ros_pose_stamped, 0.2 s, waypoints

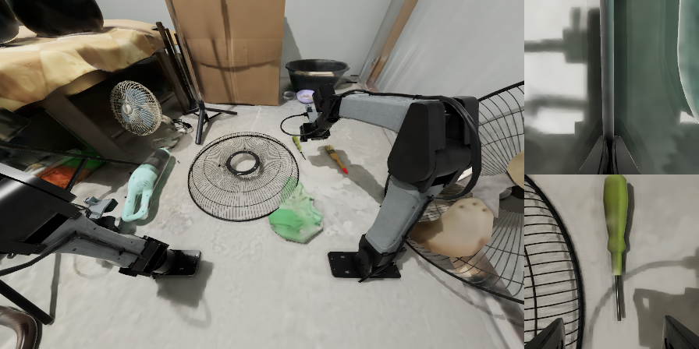R 471 -196 130, 48 11 -87, 20 -98 -1, 59. L 90 536 14, 19 4 -98, 19 -98 -1, 5. Camera -69 -3 548, 62 2 -78, 1 -100 -1
right_pose: {position: {x: 0.4710, y: -0.1963, z: 0.1298}, orientation: {x: -0.962, y: -0.095, z: -0.254, w: 0.032}}
right_gripper: {position: 0.0593}
left_pose: {position: {x: 0.0900, y: 0.5360, z: 0.0140}, orientation: {x: -0.990, y: -0.096, z: -0.099, w: 0.013}}
left_gripper: {position: 0.0049}

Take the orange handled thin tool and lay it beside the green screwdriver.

right_pose: {position: {x: 0.4465, y: -0.1599, z: 0.1370}, orientation: {x: -0.968, y: -0.066, z: -0.228, w: 0.077}}
right_gripper: {position: 0.0596}
left_pose: {position: {x: 0.0886, y: 0.5428, z: 0.0339}, orientation: {x: -0.990, y: -0.098, z: -0.102, w: -0.005}}
left_gripper: {position: 0.0000}
